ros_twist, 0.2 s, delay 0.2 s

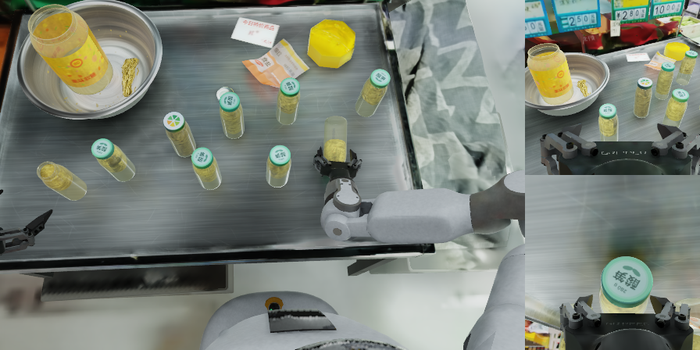R 520 -176 29, 80 -11 -58, 13 99 -1, 80. L 308 460 344, 76 -31 -57, -39 -92 -2, 102. Camera 96 43 1015, 34 -1 -94, -4 -100 0

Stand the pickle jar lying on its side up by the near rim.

right_twist: {linear: {x: 0.003, y: 0.002, z: 0.004}, angular: {x: -0.01, y: 0.00, z: 0.01}}
right_gripper: {position: 0.021}
left_twist: {linear: {x: 0.000, y: 0.000, z: 0.000}, angular: {x: 0.00, y: 0.00, z: 0.00}}
left_gripper: {position: 0.102}
